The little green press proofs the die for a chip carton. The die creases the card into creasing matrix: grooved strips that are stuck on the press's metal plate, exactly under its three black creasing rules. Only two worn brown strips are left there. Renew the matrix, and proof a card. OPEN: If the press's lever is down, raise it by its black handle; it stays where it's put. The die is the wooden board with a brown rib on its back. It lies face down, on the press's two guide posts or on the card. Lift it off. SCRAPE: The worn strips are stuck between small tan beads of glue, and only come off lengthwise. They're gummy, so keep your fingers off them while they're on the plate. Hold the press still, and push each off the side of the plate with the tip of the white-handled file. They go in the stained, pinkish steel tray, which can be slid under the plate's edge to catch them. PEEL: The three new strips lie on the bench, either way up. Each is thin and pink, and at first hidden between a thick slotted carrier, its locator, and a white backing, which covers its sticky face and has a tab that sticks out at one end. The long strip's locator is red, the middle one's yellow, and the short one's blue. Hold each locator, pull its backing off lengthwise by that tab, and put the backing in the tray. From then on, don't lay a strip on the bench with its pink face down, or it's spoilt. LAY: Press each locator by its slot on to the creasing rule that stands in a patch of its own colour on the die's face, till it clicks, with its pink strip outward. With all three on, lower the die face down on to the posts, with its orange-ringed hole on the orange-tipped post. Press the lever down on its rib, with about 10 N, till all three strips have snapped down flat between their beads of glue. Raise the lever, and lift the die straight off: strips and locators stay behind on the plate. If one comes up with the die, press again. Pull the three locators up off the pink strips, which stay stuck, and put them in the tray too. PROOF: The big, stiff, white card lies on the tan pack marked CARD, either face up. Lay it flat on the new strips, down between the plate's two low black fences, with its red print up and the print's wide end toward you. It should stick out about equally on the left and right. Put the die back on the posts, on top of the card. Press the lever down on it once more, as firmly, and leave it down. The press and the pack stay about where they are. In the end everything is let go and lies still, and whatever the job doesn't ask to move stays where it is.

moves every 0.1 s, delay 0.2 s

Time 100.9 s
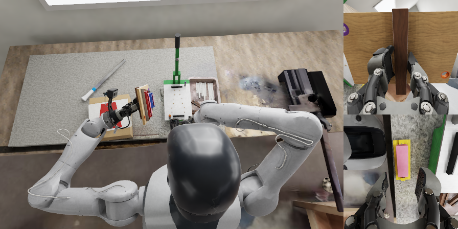C570 R519741316466594498493500600049e603642292 L469691335589472537496416445022e386691240

R493523499
R496513499499500500471
R498504499499500500471
R499500501500500500482
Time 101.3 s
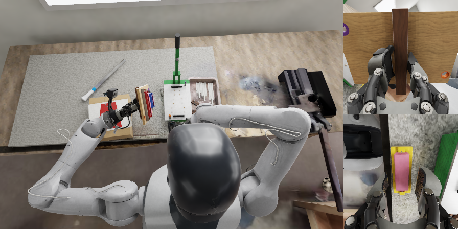C570 R517750316466594497491500600044e599645297 L469691335589472537496416445022e386691240

R499500501500500500488
R499500501500500500488
R499500501500500500488
R499488501
R499476500
R493463506497505508490
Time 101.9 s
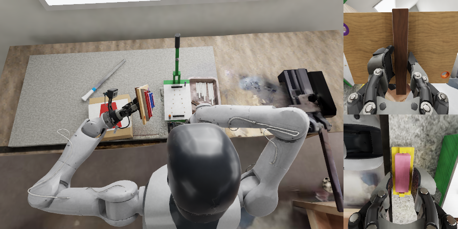C570 R517750316467594496490501600033e599645297 L469691335589472537496416445022e386691240

R489457510492509515490
R484450517487515523490
R480446520484519528490
R481447522482520530490
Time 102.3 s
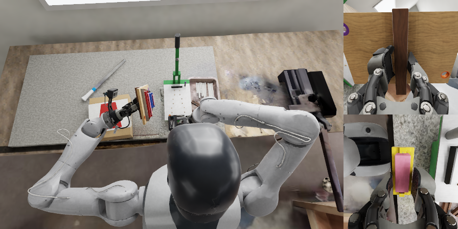C570 R513736317454588490498510599033e605645293 L469691335589472537496416445022e386691240

R481450521481519530490e531528498
R482454520481519530490e526530500
R482456519481519530490
R483460519481519529490
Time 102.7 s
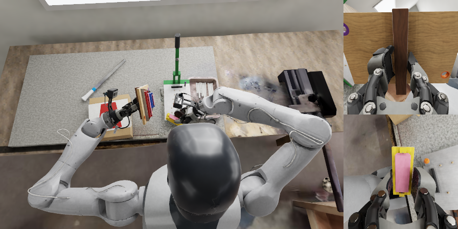C570 R504714324419557488515540590033e617653292 L469691335589472537496416445022e386691240

R482463517481518529490
R484470514483516526490
R486475512484514523490
R482480509487512519490
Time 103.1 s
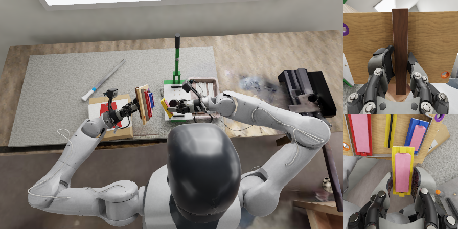C570 R496697332401516503513569571033e623662293 L469691335589472537496416445022e386691240

R477483506489510516490
R477492499494504508490
R480500496498500503490
R489500499
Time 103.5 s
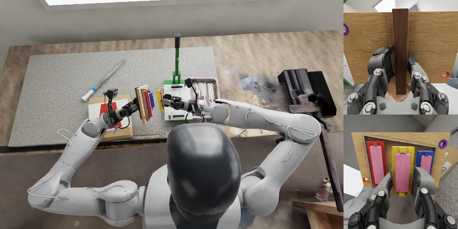C570 R488688336402493519505583556033e620667297 L469691335589472537496416445022e386691240

R497500499
hold
hold
hold
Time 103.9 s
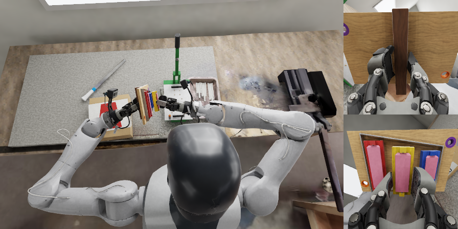C570 R484688335402492519503584555033e616668300 L469691335589472537496416445022e386691240

hold
R495500501502499499490
R489501500504497499490
R487502499503497499490
R489503499
R489502499500499500507
R488501499
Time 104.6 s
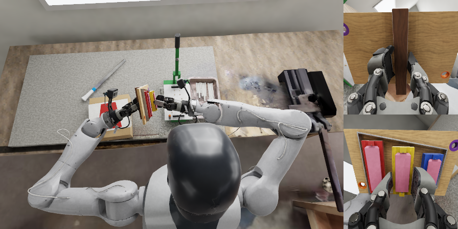C570 R481689335402492516502582558033e614668302 L469691335589472537496416445022e386691240

R488501499
R488501498
R492501499
R495501498 L502500498
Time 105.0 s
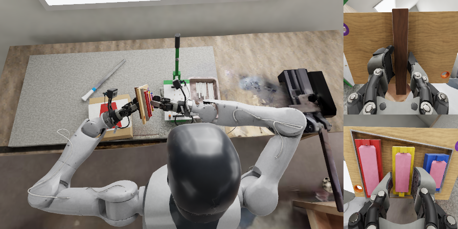C570 R477689335402492516502582558033e610668303 L469691335588472537496416445022e386691240

R497500497 L504500497
R497500497 L504500497
R497500497 L504500497
R497500497 L504500497
R497500497 L504500497
R497500497 L504500497
R497500497 L504500497
R497500496 L504500497
R497500497 L504500497
R497500497 L504500497
R497500496 L504500497
R499500498500499499514 L504500497
R500500500500499499509 L504500497
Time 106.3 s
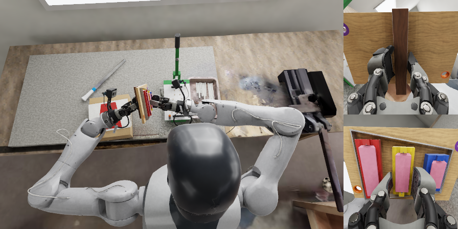C570 R476689336402491516502582558033e609668304 L468691336588472538497416445022e386691240

R500499501500500500505 L502500498
R501499502
R511498502
R522497503
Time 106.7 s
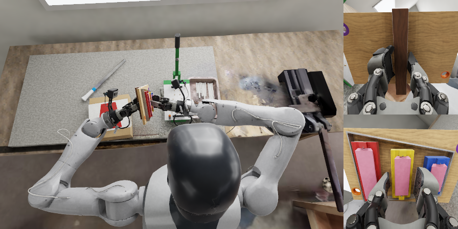C570 R476689335402492515502582558042e610668304 L470691335589472537496416445022e386691240

R532493511503502498513
R537488517506504496513
R536477529511509492508 L504502502503503506490
R533470537516512488500 L509504504506506512490
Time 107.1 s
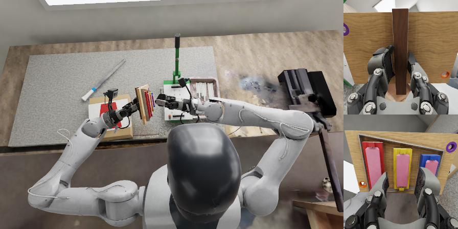C570 R485687337402493516504580559050e616666299 L470691335589472537496416445022e387692241

R532463541520512487500 L515502509511510521490
R533463545520513486500 L521503512515514528490
R533465548520513485500 L522500514517516529490e521527553
R532467549520512485500 L523500514517516529490e525517558
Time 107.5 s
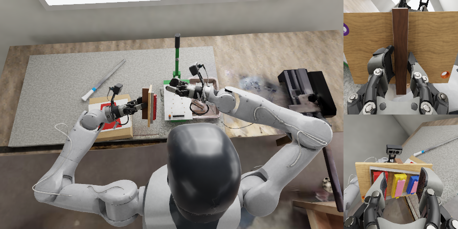C570 R498677352405505531527562573054e623659291 L475696337597494523510423437022e389697248

R530471552519511485500 L523501515517516529490
R528475552518510484500 L524504514517516530490
R524480547515509486500 L525508514516516530490
R520483541513507488500 L525511513516516530490
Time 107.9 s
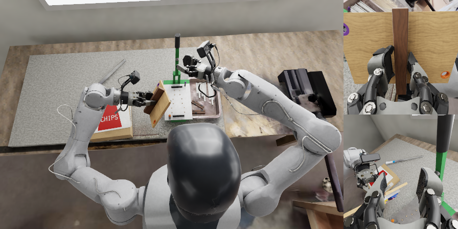C570 R510665373414514549550531581054e622652288 L483700342593537502523448418022e399701270

R512490527509505491500 L525515513515516530490e528454539
R508493517505503494500 L525517513515516531490e527440531
R503497508502501497500e498502503 L521519514515514531490
R502498504e501503502 L522518514514514529490
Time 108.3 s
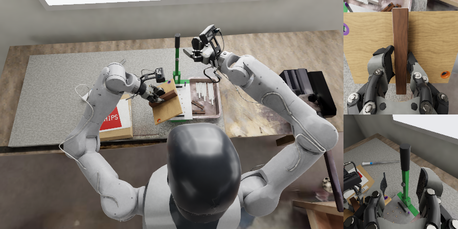C570 R517660387421517558560510579054e617648289 L493707347567574495517478404022e411689289

L527516517509510520490e542466521
L531512521506505512490
L525512520503501506490
L521513515
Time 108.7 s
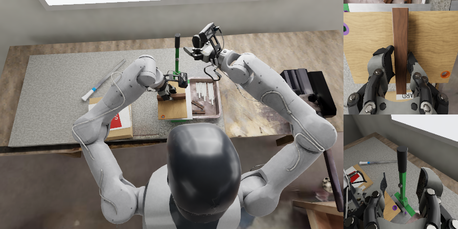C570 R517659388421518559561508579054e617648289 L503714354537593500504498400022e426673299

L511514510e513492503
L505516505e506490500
L498508504
L498502503
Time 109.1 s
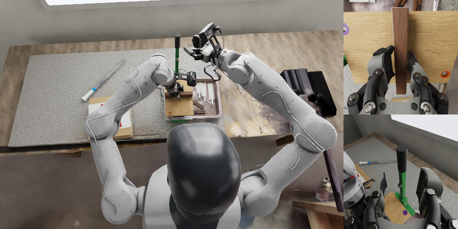C570 R518659388421518559561508579054e617648289 L511720359535594500503499400022e435671302

L500498502
L500499502
hold
hold
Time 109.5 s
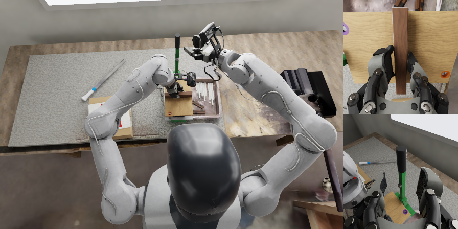C570 R518659388421518559561508579054e616648290 L510721360534594501504499400022e435670302

R492502505 L499503500
R484504510 L498507499
R473507515 L498510498
R468507519 L498510499e499491498
R474506514 L499510500e500489498
R482505508 L497509502
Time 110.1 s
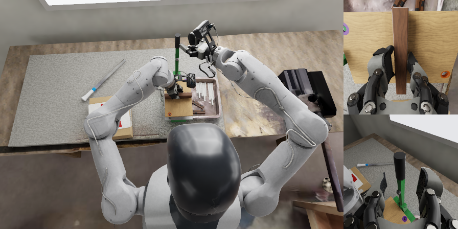C570 R512660394422518560562508578054e611649293 L510724359535594501504500400022e435671302

R491502503501499500469 L499511501
R495501500500499500470 L500511501
R498500499500499500481 L500508500
R498500499 L499506500
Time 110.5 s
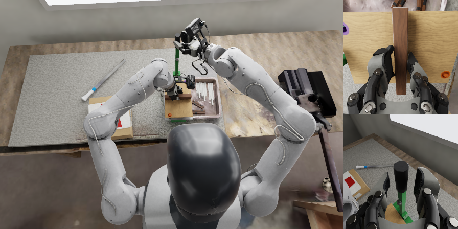C570 R506662397422518559561507579036e605649297 L510727359534594501504500400022e435669302

R498500499 L499504500
R498500499 L499504499
R498499499 L499504499
R498500499 L499504499
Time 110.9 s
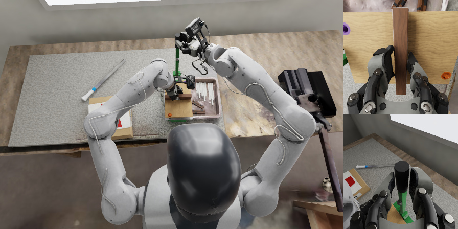C570 R506662397421518559561508579025e605649297 L510728360535594502504500400022e435670302

R498500499 L499504499
R498500499 L499504500
R498500499 L499503500
R498500499 L499503500
L499502500
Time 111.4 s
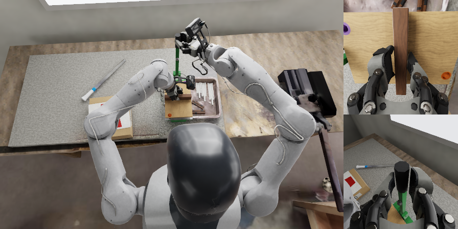C570 R506662397421518559561508579025e604649298 L510728360534594501504500400022e435670302

L499502500
L499502500
L499502500
L499503500
L499502500
L499502500
L499502500
L499502499
L499502499
L499502500
L499502500500500501525
L499501500500500501525
L500500500500500500518
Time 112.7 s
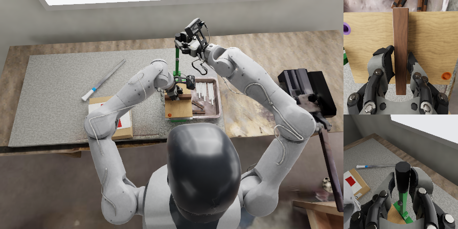C570 R506662397421518559561507579025e604649298 L510728360535594501504500400022e435670302

hold
L496487500
L492476500
R501500488504499497500 L481471501501495500500
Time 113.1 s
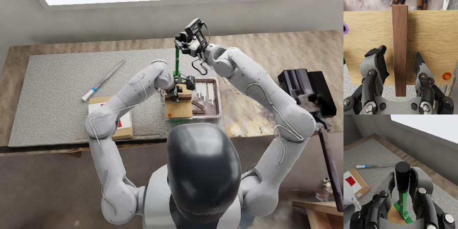C570 R506662397421518559561507579025e605649297 L510729359534594501504499400045e434669302

R501500475507498494500 L473474500501492500500e478479486
R502501462510496491500 L454478498501485500500e462481477
R503503455513494490500 L438481496502478500500
R504506455513493490500 L436485495501478500500
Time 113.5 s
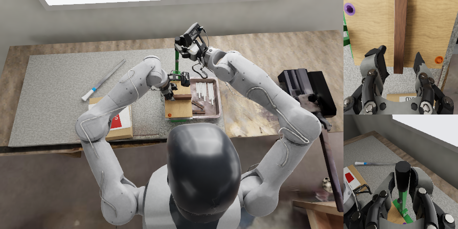C570 R505662390421518559559498581025e608647294 L501720358534594503513499401045e428664297

R505508459512493490500 L443488494501480500500
R504510464512494490500 L461492496501486500500
R503511467512494491500 L474494497501492500500
R503515465513493490500 L489496498500497500500
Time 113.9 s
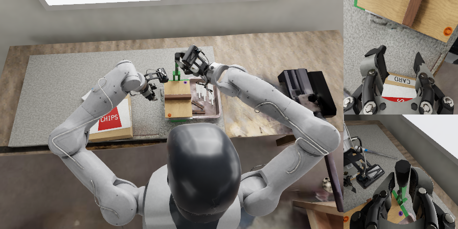C570 R507665373418519554549473583025e616644286 L477715356531594514542500409045e411662286

R504518464515493489500 L496497500e500490496
R503522464516492489500e517507488 L500497501e503487497
R503524465516491489500e516509490 L499496501
R503524469515492491500 L500497501
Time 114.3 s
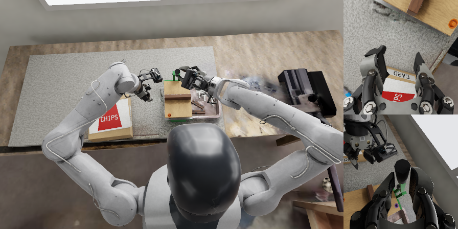C570 R507672359416521550534448578025e622643280 L473715355530594515546499411045e408660282

R503524473515493491500 L501497501
R502530472518492489500 L501497501
R502535471520490488500 L501497501e502491497
R502529478514492491500 L501497500e502489497
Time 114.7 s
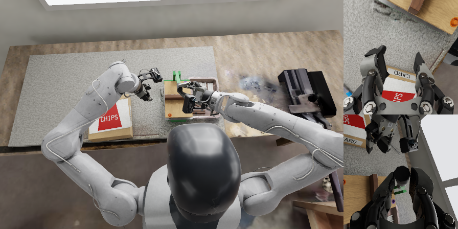C570 R508682347413522545515425565025e626645277 L472715355530594515546500411045e409659282

R503518488508496495500 L499497501
R502507495504499498500 L500497500
R501503498 L501497500
R501500501 L501497500
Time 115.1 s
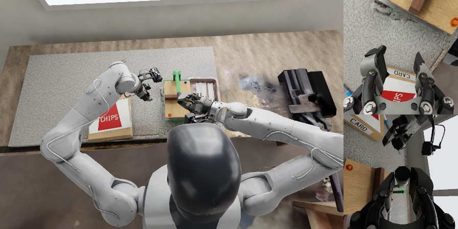C570 R509692339411523540500413550025e627646276 L472715355530594515546500411045e409656281

L501498500
L501498501
L500498501
L500498501
L500498500
L500498500
L500498501
L500498501
L500498501
hold
R501512494506497497500
R501524488513494494500
R500536483514492492500
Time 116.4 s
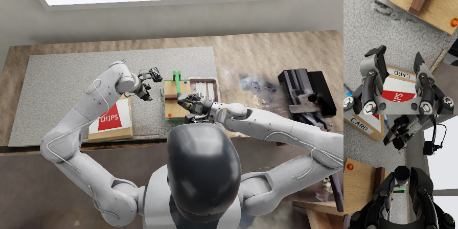C570 R509692339412523540500413550025e627646276 L472715355530594515546500411045e409656281

R499540483514491491500
R499545485516491490500
R499548487517490490500
R500541490511492492500e487506520
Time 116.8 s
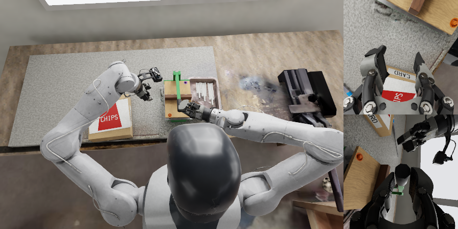C570 R509704335410522536486404523025e624646279 L472714356530594516546500411045e409656281

R500530495507495494500e492507515
R500521498507496496500
R500521498506496496500
R500520499505497497500
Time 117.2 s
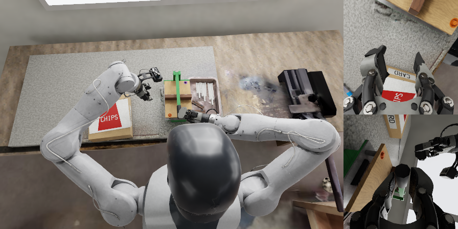C570 R509717332408525531475403503025e619647286 L472714356530594516546500411045e409656281

R500520498504497496500
R501518498501499496500
R503518498498500496500
R504518497497500496500
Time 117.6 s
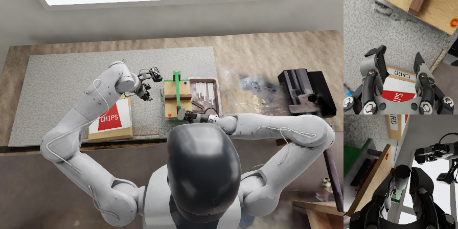C570 R508720332407522530475404492027e616648289 L472714356530594516546500411045e409656281

R504517497497500496500
R504517498497500495507
R504517498497500495500
R504517497497501496500
